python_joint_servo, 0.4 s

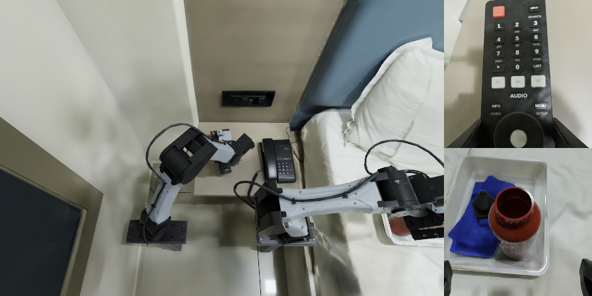R joints -87 57 75 -59 0 0, 15 -504 412, 4 -75 -66, -100 -5 0, 98. L joints -46 123 65 -15 -36 -52, 354 10 63, 58 24 -78, 24 -96 -12, 49. Camera -143 8 1012, 47 0 -88, 2 -100 1
right.servo_j([-1.521, 1.001, 1.301, -1.028, 0.004, 0.003])
right.gripper.move(0.098)
left.servo_j([-0.797, 2.149, 1.132, -0.261, -0.623, -0.902])
left.gripper.move(0.049)

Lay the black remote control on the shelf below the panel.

right.servo_j([-1.520, 1.001, 1.301, -1.028, 0.004, 0.004])
left.servo_j([-0.793, 2.147, 1.126, -0.250, -0.624, -0.879])
left.gripper.move(0.006)
